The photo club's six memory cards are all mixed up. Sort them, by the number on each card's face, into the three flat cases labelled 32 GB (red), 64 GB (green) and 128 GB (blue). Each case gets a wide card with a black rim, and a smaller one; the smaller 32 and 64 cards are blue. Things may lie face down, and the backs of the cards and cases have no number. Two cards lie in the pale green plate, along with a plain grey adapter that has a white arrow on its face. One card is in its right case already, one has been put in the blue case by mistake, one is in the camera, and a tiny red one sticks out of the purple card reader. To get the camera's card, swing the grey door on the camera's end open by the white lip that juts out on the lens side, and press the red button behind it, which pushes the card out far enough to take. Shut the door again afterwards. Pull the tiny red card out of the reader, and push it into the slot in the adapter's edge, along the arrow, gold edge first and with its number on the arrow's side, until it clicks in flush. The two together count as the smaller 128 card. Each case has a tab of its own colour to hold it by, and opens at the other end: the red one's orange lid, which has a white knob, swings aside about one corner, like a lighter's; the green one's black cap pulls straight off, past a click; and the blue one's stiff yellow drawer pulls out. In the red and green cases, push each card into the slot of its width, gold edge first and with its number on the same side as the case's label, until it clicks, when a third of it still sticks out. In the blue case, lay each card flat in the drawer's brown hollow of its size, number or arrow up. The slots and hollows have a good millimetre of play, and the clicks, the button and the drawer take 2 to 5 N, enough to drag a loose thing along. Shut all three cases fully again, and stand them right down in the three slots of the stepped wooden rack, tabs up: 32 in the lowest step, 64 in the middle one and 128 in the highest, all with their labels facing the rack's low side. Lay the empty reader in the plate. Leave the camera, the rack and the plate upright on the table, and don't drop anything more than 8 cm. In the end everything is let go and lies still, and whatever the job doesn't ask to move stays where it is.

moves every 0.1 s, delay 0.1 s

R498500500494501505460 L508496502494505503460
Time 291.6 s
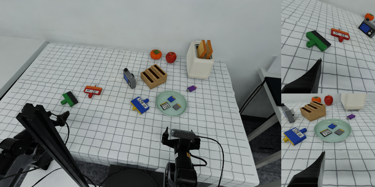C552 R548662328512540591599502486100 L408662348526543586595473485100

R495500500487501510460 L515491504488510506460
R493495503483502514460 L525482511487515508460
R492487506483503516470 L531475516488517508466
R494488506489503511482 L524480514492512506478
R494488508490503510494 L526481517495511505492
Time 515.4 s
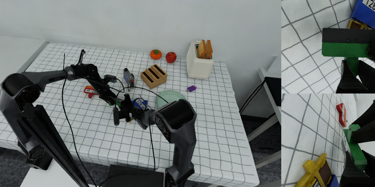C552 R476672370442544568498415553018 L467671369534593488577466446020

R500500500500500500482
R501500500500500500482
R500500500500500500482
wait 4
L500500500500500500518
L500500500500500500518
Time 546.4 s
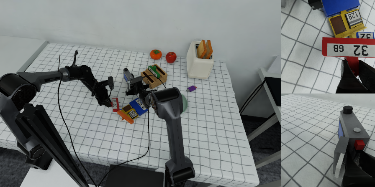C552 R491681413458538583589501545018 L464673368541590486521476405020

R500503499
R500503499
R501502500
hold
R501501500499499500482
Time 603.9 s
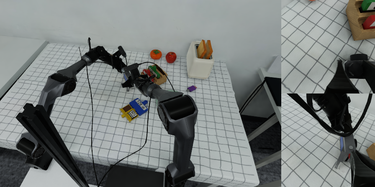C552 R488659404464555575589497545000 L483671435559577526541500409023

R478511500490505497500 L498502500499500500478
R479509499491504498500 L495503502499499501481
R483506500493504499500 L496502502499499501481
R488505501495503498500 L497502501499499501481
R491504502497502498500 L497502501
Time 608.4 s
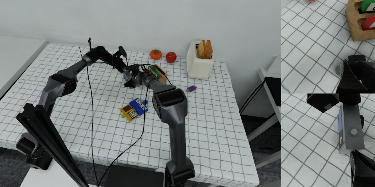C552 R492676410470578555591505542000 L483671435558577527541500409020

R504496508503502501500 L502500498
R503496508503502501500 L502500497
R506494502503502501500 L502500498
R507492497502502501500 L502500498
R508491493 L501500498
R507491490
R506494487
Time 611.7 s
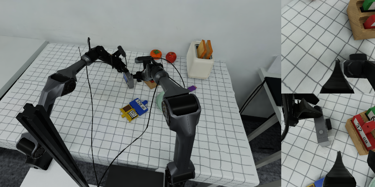C552 R511658406483581557598508517048 L482671435558577525541499409043

R536483505497517501500 L493471497
R539485505496518500500 L491462500504499498500
R534487505497516500500 L491460503505498498500
R537489505497517500500 L492458505505497497473
R539493505496519500500 L492458507505496496473
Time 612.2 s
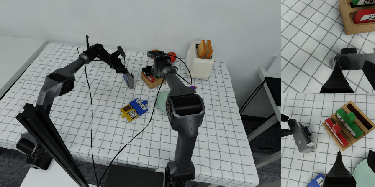C552 R527653407496584554599510491048 L479668430556580519538495408025

R533495505496516500500 L493460507505496496484
R536500505496517500500 L495463504504495495500
R540504505495518500500 L496466501502494494500
R534505504496515500500 L496470502502494495500
R537507504495517500500 L497473496498493494500
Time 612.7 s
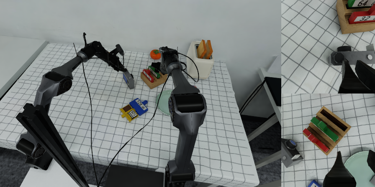C552 R540652408506587549595510470048 L478664427556581517540492409016

R539508505495518500500 L497474489495492493500
R534508505496516500500 L498474490495492493500
R537511504495517500500 L498474486493491492500
R539514504495518500500 L498474482491490491500
R535513504495516499500 L498475484492491492500
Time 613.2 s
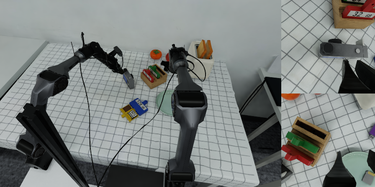C552 R554655409515590541585509449048 L477664418557582509546477414016

R536516503495517499500 L499476483491491491500
R538518503495517499500 L498477481490490491500
R534517503496516500500 L499477483491490492500
R535521503496516500500 L499478483491490492500
R536524503495517499500 L499479481490490492500
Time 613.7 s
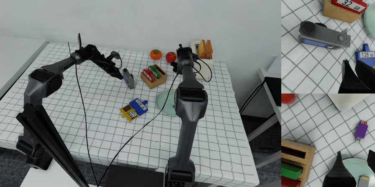C552 R567662410522593531572506431048 L477664407561580499552459425016

R532522503496514499500 L498479484491490492500
R532526502496514499500 L499480483490490492500
R531529502496514499500 L499481481489489492500
R527526502496513499500 L499481484491490493500
R525531501496512499500 L498482481489489492500
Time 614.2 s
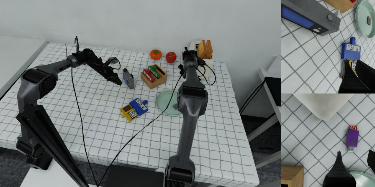C552 R579673410526594521558502418048 L476664395565575488557442441016

R524535501497511499500 L498483477487489492500
R518527501498508499500 L499483486491490493500
R513518502499505498500 L499484484490490492500
R508509504501502498500 L499485480488488492500
R506503505502501498500 L498487473484487491500
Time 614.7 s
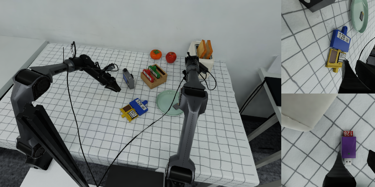C552 R584682409527595514550499413048 L475664382570568479558428461016

R505502505 L498488471483487492500
R505502503 L498489472483487492500
R504502503 L499490473483487492500
R504503503 L500488485490489493500
R504502503 L500489489492490494500
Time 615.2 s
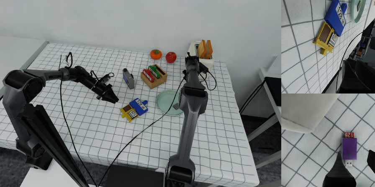C552 R585682410527595515549499413048 L474666365577556470557418493016

R503502502 L500489491493491494500
R503500502 L500490490493491494500
R501499501 L500490494495492495500
R501500501 L501490497497493495500
L501491500499494496500
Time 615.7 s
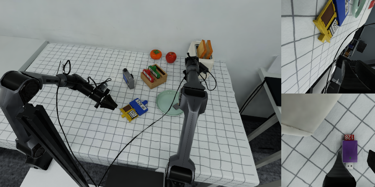C552 R586683410528595515549499413048 L473667358582548468554416511016

L500491501500494496500
L500491502501495496500
L501491502501495496500
L501491502501495496500
L501490505502496497500
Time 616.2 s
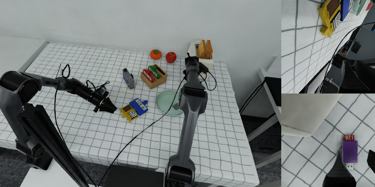C552 R586683411528595515549499413048 L473668354584545468552416518016

L501490506503496497500
L502490507504497497500
L502490508504497498500
L502489509505497498500
L502490509505497498500
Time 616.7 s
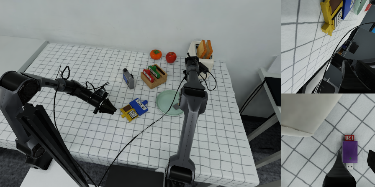C552 R586683411528595515549499413048 L473667353584544469551416520016

L501490509505497498500
L501490509505497498500
L501492509504498498500
L500496507503498499500
L500498506
L500499505
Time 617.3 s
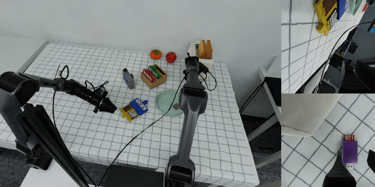C552 R586683411528595515549499413048 L474665354585543470549415518016

L500500504
L500500503
hold
hold
hold
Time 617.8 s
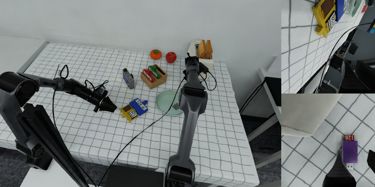C552 R586683411528595515549499413048 L474665355586543472549415517016

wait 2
R500503500502501496500
R501506500504501493500
R501509501505501492500
R499508503505500493500
R497503504504499495500
R497502503503499497500
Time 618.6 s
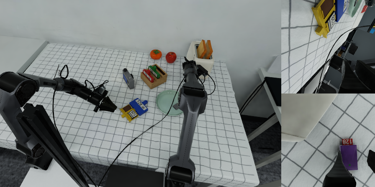C552 R588687410537591517547498412048 L474665355586543472549415517016

R497502502
R497504502
R496504502
R496505501
R496506501
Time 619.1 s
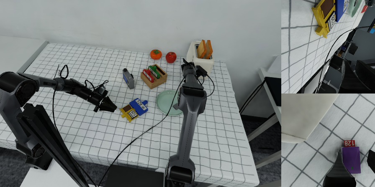C552 R589688411538590519547499412048 L474665355586543472549415517016

R496505500
R496505500
R496504499
R495504499
R495504499499499500460
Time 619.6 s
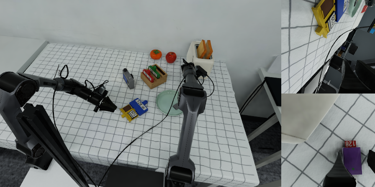C552 R589689411538590520547500412048 L474665355586543472549415517016

R495504500499499500460
R496503500499499500466
R497502500500499500471
R498502500500499500471
R498502499500500500471
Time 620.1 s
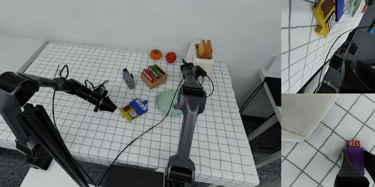C552 R588689411538590520548499412030 L474665355586543472549415517016

R498502499
R498502499
R499502499
R499502499
R499502500
R499502499
R499502499
R499502500
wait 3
R497491495
R495481491
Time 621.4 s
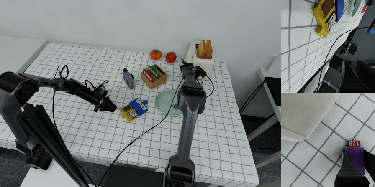C552 R587689410538590520548499412030 L474665355586543472549415517016

R494476489499499501490
R496470490
R496468493503496500490
R494469494504493500490
R488470493505488501490
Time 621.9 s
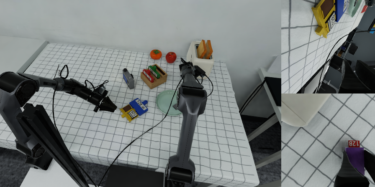C552 R583684405535592519552498414030 L474665355586543472549415517016

R483470494507484502490
R477469493509480503490
R473469492510477503490
R471470491510476504490
R470471490510475504490
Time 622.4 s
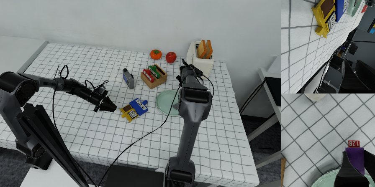C552 R573679399523592531571506430030 L474665355586543472549415517016

R470473490510475504490
R470474490510475503490
R470475491511475503490
R470475490511475503490
R471476490511475503490
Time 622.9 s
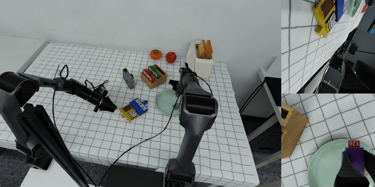C552 R558674392502591542590517460030 L474665355586543472549415517016

R471477490511475504490
R471478490511476504490
R473479490511476504490
R473480489511476503490
R472481487510476503490
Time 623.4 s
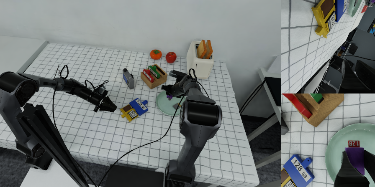C552 R541671385477585547596527499030 L474665355586543472549415517016

R471482486510476504490
R471483486509476504490
R471484486509476504490
R471485486509476504490
R469486485509475505490
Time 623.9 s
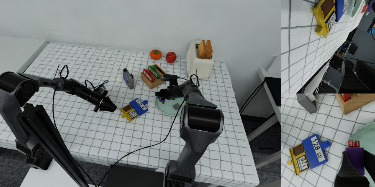C552 R530669379458580543590532528030 L474665355586543472549415517016

R468486485510475505490
R467487484510475505490
R467488484509475505490
R466490484509474505490
R466492484508474506490
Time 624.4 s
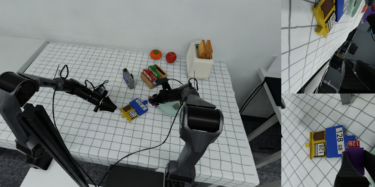C552 R516668371440573532573534559030 L474665355586543472549415517016

R466495483508475506490
R466495482508475506490
R467496483508475506490
R467497483508475506490
R468499484508475506490 L505502501
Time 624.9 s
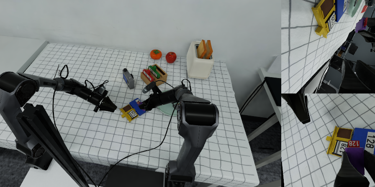C552 R503670362427567513546533582030 L474665355586543472549415517016

R471498487508478506490 L508504502500498499500
R477496492507483506490 L509505503
R482495496506486505490 L509507501
R485495498506488505490 L509507500500499500500
R487496499506490504490 L508507500
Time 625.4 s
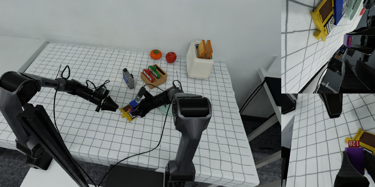C552 R493673356423563497523532592030 L476666357587542474548414519016

R489495500506491504490 L507506500
R490494502505493504490 L506505500501500499500
R492493503505495504490 L505504499
R494492504504496503490 L506505499500500499500
R495492504504496503490 L507506499
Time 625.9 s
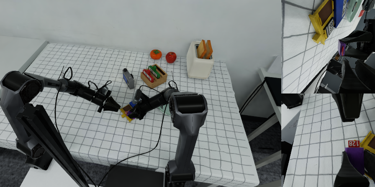C552 R490675354422562492514530594030 L478667357588542476547414520016

R496492504504497503490 L508507500500499500500
R497492505504497503490 L506505500
R498491505504498503490 L504504499
R498490505503499503490 L502503498
R498489506503499503490 L502503498
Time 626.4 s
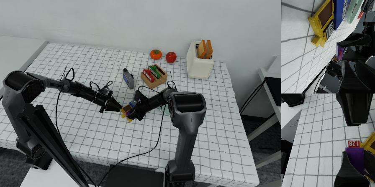C552 R489676353422562491512529595030 L480668358588541477546414521016

R499489506503499503490 L502503497
R499491505503499502490 L501503497
R500494503 L501502498
R500496502 L500502499
R500497502
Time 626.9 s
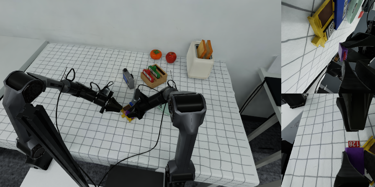C552 R489674354421560491510528596030 L480669357588542477546414520016

R500498501
hold
hold
hold
hold
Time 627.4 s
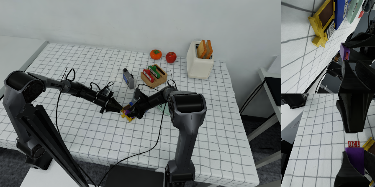C552 R489673354421560491510527596030 L480669357588542477546414520016

hold
L503503499500500498500
L505506498500499497500
L507507497
L508506497
L507504497
L507504498
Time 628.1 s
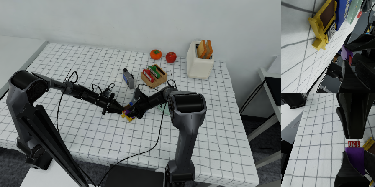C552 R489673354421560491510527596030 L483671357589539477544413521016

L507503499
L506502499
L505500500
L504499501
L503499502
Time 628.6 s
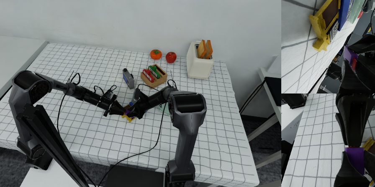C552 R489673354421560491510527596030 L485673356589540477544413521016

L502499502
L501499502
L501498502
L501498501
L501498501
hold
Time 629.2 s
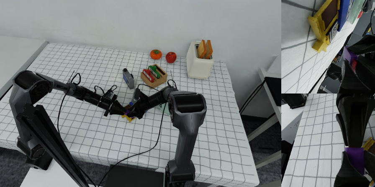C552 R489673355421560491510527596030 L485672356589540477544413521016

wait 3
L500498500
L499497499
L499497500
L499497500
L499497500500500499484
L499498499499500499484
L499497499
hold
hold
